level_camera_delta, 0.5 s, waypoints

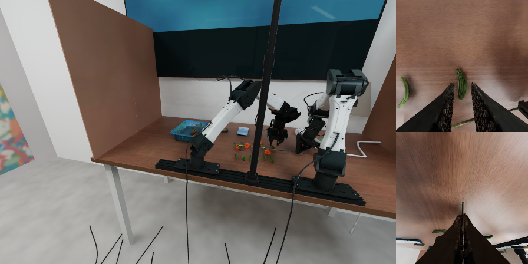R 553 438 778, -31 95 4, -16 -1 -99, 1. L 453 426 857, 14 94 33, 94 -1 -35, 31. Camera 459, 0 38 92, 100 0 0

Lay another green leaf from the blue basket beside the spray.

R500500500500500500499 L496510501501499502501
